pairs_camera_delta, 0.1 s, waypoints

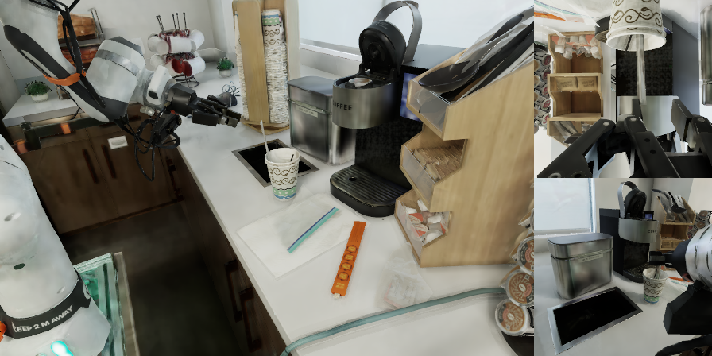R -80 -145 832, 94 33 3, 15 -52 84, 34. Camera 500, -9 -86 -50

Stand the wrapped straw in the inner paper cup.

position x=-4 y=+5 z=-3 rotation rx=-0.9 ry=+0.1 rz=+1.0 grip=-1
